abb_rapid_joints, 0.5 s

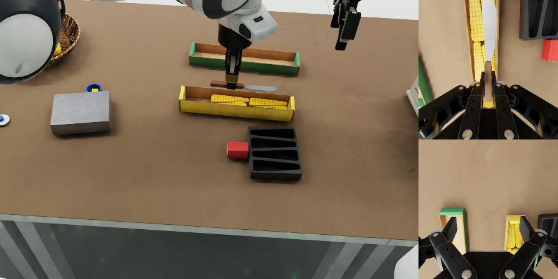R joints 24 6 -19 -111 3 114 99, 570 -312 175, -1 -1 -100, -100 6 1, 87. L joints -47 26 2 -92 0 118 53, 493 -75 91, -2 -1 -100, -100 8 2, 12. Camera -246 -17 721, 66 -1 -75, 3 -100 4
T_ROB_R: MoveAbsJ [24.3,5.7,-19.0,-110.8,3.3,114.1,98.9], vmax, fine, tool0;
T_ROB_R: g_MoveTo 87.3;
T_ROB_L: MoveAbsJ [-47.2,26.3,1.5,-92.4,-0.3,118.4,52.6], vmax, fine, tool0;
T_ROB_L: g_MoveTo 11.8;

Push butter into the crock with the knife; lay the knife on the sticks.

T_ROB_R: g_MoveTo 87.6;
T_ROB_L: MoveAbsJ [-48.5,30.0,1.6,-88.5,0.7,118.5,50.2], vmax, fine, tool0;
T_ROB_L: g_MoveTo 0.6;
